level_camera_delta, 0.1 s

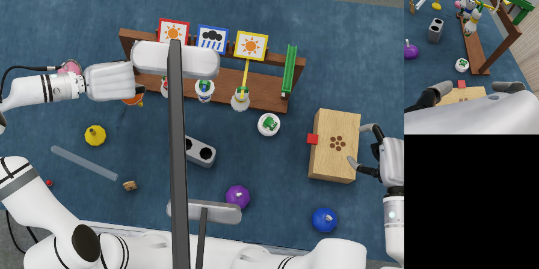R 355 1116 276, -65 57 51, 34 -38 86, 60, tips -4 83 137, -14 134 153, -14 79 81, -30 80 71, -46 83 61. L -177 1103 412, 17 97 14, 98 -18 5, 25, tips 0 91 123, 21 116 146, 18 80 81, 34 81 71, 54 79 71. Camera 1354, 0 97 26, 100 0 0

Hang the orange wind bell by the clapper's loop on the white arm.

R500500500500500500498t500500500i500500500 L501500509503500516475t500500500i500500500
